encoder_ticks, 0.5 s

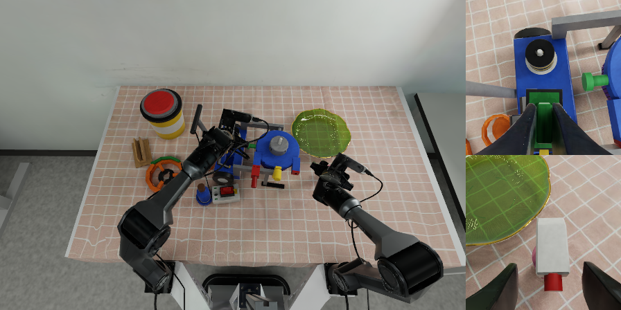R joints 26 82 -43 -59 46 101, 331 -296 129, 58 -41 -71, -59 -81 -1, 50. L joints -35 101 -97 16 59 -25, 402 69 230, 54 -9 -83, -24 -97 -6, 11. Camera -42 36 947, 47 2 -88, 1 -100 -2
2340,2986,1555,1373,2572,3195,50,1651,3193,943,2231,2719,1764,11

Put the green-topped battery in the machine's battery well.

2340,2986,1555,1373,2572,3195,49,1660,3204,1028,2224,2653,1685,0
